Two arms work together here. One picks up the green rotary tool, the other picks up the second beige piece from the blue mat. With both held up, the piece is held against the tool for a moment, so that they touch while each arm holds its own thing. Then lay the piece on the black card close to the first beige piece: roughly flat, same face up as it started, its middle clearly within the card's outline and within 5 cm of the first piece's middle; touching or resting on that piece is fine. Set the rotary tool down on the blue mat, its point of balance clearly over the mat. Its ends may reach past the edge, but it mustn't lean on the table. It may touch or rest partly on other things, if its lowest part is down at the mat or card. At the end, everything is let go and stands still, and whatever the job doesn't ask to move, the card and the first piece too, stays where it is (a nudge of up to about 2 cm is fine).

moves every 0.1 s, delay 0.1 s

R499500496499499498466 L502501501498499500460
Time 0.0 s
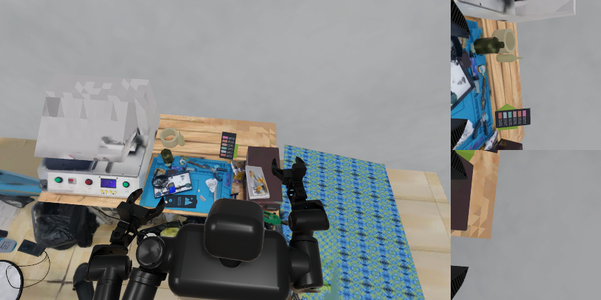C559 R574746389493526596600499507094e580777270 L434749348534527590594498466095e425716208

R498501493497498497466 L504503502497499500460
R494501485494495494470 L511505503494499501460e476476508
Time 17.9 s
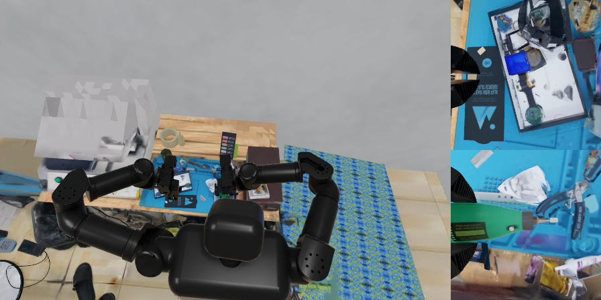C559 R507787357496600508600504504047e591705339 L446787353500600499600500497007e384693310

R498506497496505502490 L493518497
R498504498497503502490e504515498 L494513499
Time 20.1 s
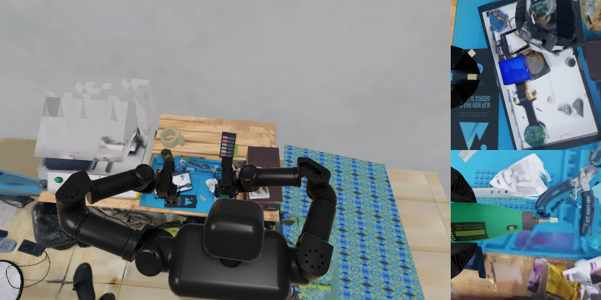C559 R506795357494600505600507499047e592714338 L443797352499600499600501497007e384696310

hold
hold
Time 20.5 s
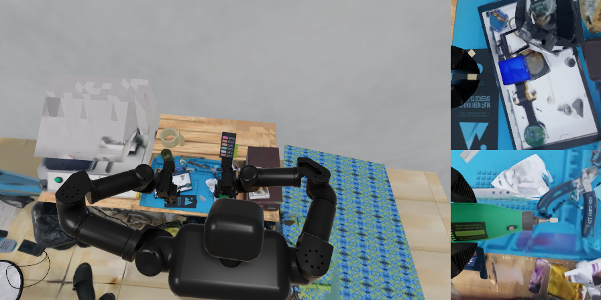C559 R506795357493600504600507499048e592714338 L443797352499600499600501497007e384696310

R501500500500500500518 L500500500500500500508
R501501502501501500508
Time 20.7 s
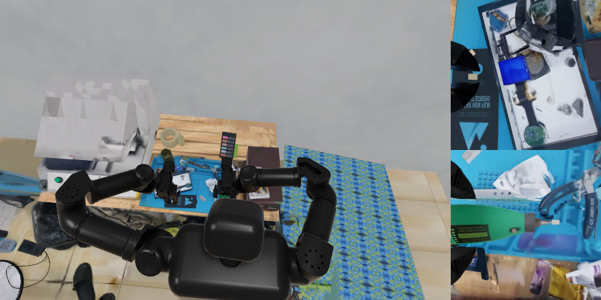C559 R506795357493600504600507499061e592714338 L443797352499600499600501497015e384696310

R501501502
hold
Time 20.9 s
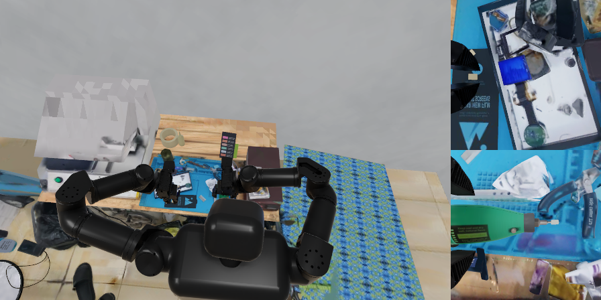C559 R506795357493600505600507499066e592714338 L443797352499600499600501497016e384696310

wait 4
R500494500 L500495500
R500488500 L500489500
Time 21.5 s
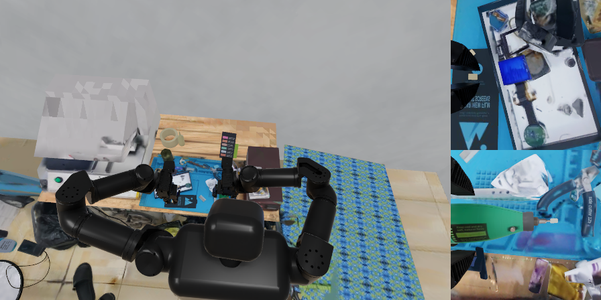C559 R506795357493600505600507499066e592714338 L443797352499600499600501497016e384696310

R501473500499500499500 L499475501
R503462500 L498464501
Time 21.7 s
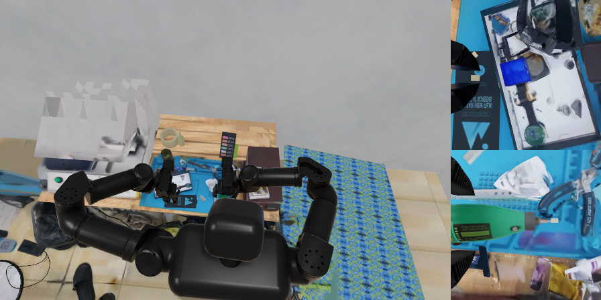C559 R507792356494600504600506499066e592713338 L442794352499600499600501498016e383696308

R504456502499500498500 L496459503
R506456501498500496500 L493459503
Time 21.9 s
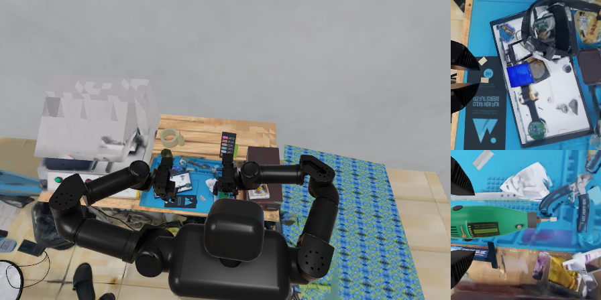C559 R508784356495600503600505498066e593709338 L441787351499600498600501498016e382696305

R504467502 L494470503
R501479503500499499500 L497481504
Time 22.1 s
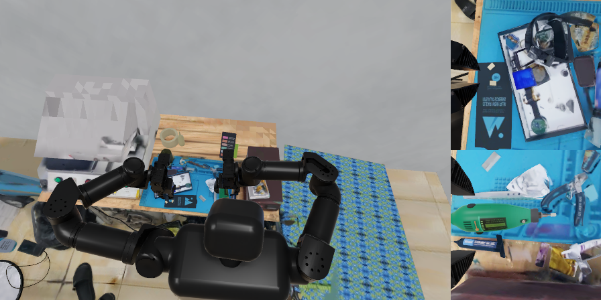C559 R509776356498600501600502498066e593705339 L440779352499600499600501497016e381697302

R501491500 L499492502
R500495502 L500497501
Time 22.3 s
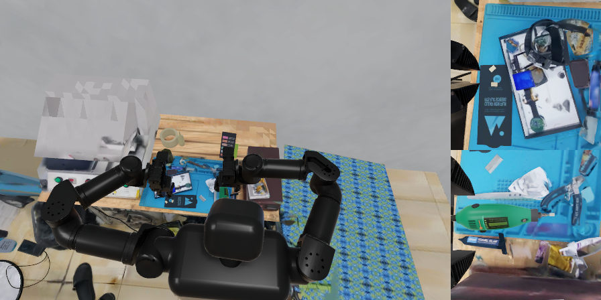C559 R509773356499600501600501499066e593704339 L439777352499600499600501497016e381698301

hold
hold
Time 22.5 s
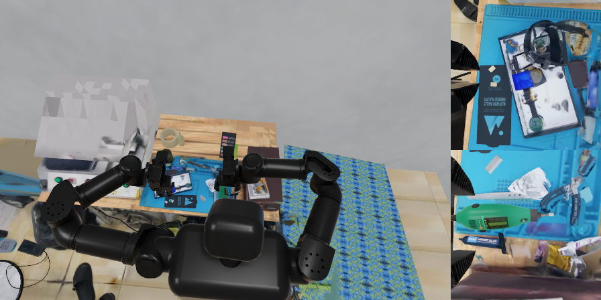C559 R509773357499600501600501499066e593703339 L439776352500600499600500498016e381698301

hold
hold
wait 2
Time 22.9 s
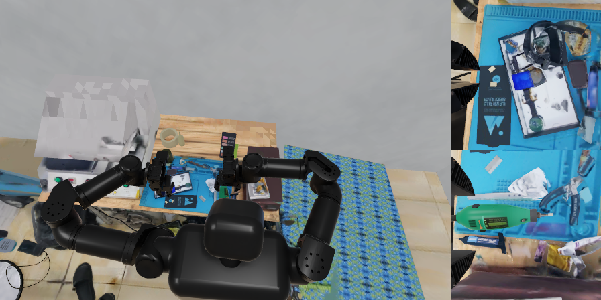C559 R509772357499600501600501499066e593703339 L439776352499600500600501497016e381698301

hold
hold
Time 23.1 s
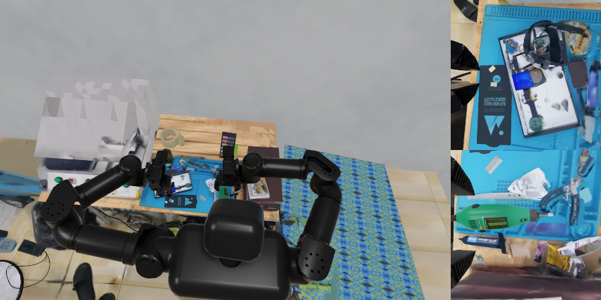C559 R509772357499600501600501499066e593703339 L439776352499600500600500497016e381698301

hold
hold
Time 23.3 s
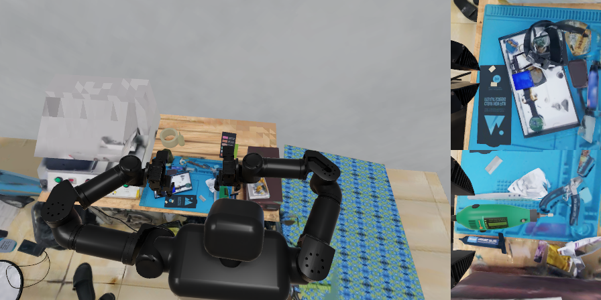C559 R509772357499600501600501499066e593703339 L439776352500600500600500497016e381698301

hold
hold
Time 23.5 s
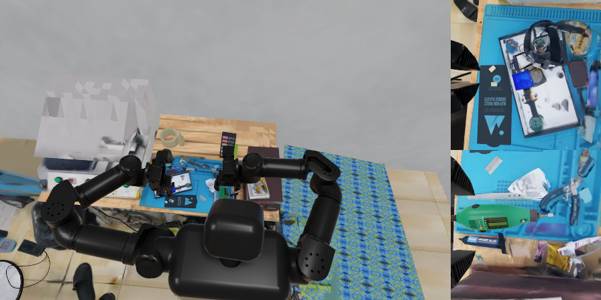C559 R509772357499600501600501499066e593703339 L439776352500600499600500497016e381698301

hold
hold
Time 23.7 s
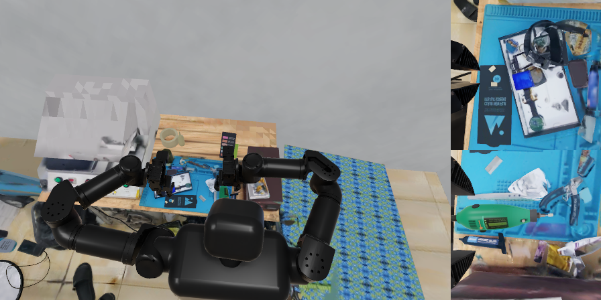C559 R509772357499600501600501499066e593703339 L439776352500600499600500497016e381698301

hold
hold
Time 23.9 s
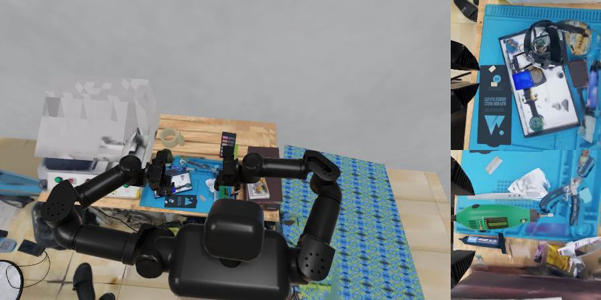C559 R509772357499600501600501499066e593703339 L439776352500600499600500497016e381698301

done
